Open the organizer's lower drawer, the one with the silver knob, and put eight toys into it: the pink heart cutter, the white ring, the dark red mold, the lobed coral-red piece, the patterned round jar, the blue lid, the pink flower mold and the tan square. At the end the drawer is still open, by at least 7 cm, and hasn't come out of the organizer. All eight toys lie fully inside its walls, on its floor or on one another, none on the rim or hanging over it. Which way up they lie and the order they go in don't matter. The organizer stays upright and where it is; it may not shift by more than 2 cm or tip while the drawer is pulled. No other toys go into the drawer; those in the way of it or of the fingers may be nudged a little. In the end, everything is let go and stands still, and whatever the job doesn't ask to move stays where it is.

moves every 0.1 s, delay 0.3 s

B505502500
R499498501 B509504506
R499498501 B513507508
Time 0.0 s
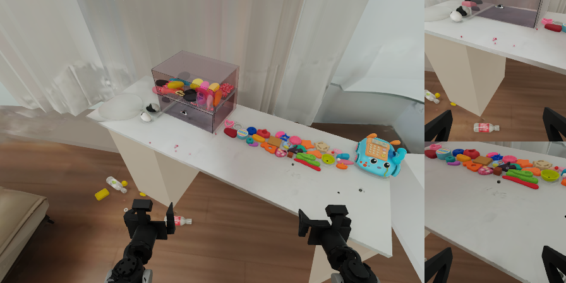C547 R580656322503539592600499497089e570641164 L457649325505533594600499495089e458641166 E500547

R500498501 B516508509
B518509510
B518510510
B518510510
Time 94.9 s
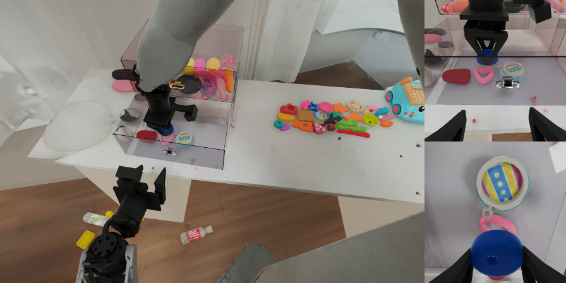C556 R460637351497600502483501401045e524494331 L460626312518525595598499482061e461647157 E455555

R496511500
R494510496
R497510497
R498509499e488504493
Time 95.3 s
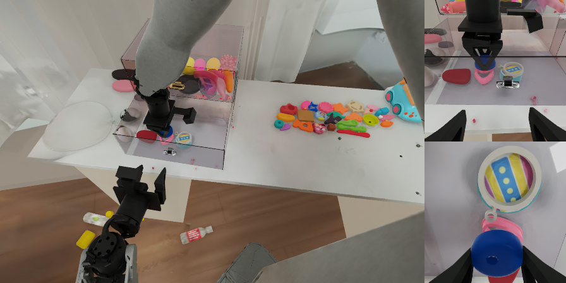C556 R459641352497600502483501401045e519497330 L460626312518525595598499482061e461647157 E455555

R498508500e487503492
R498507499
R497505497499499500520
R498503498499500500520
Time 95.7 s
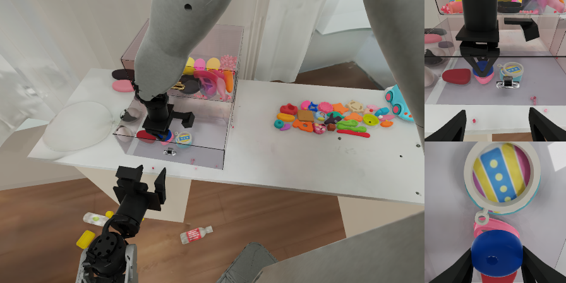C556 R459644352497600502483501402045e516499329 L460626312518525595598499482061e461647157 E455555

R498501499500500500514
hold
hold
hold
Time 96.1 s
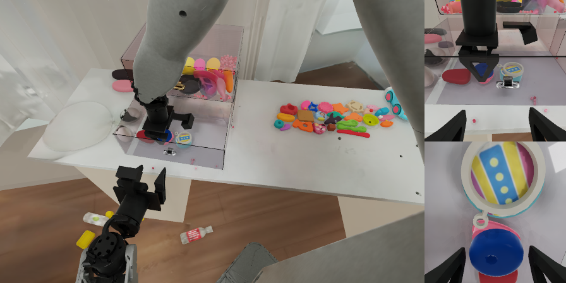C556 R458645351497600501483500401063e514499328 L460626312518525595598499482061e461647157 E455555

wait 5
R500485500
R500470500
R514455500
R530450498
R541450495
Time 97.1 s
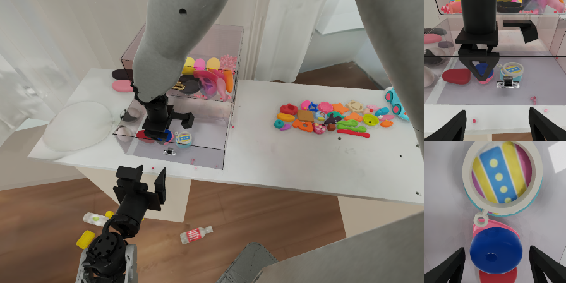C556 R458641351497600500483500401064e517495327 L460626312518525595598499482061e461647157 E455555

R544451497
R539464495500504501500
R537477493500507501500e535474490
R532487495500508501500
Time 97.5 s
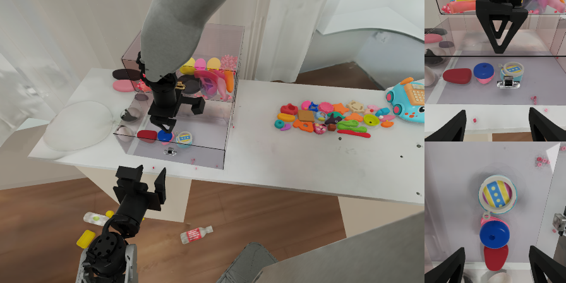C556 R471623349497600501483501401064e528480322 L460626312518525595598499482061e461647157 E455555

R533495494500509500500
R533498494500511501500
R532499494500511501500
R532499494500511500500
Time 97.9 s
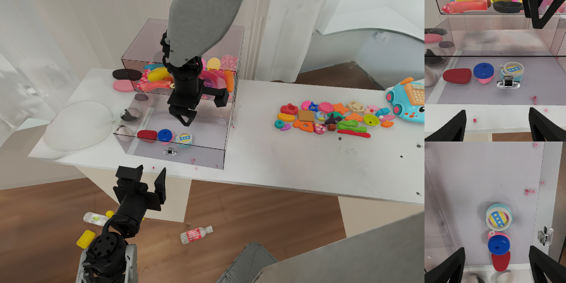C556 R486617347497600501472500404064e540471319 L460626312518525595598499482061e461647157 E455555

R534499494500511500500
R532500494500510500500e526495500
R532500495500511501500e529496501
R533500494500512501500
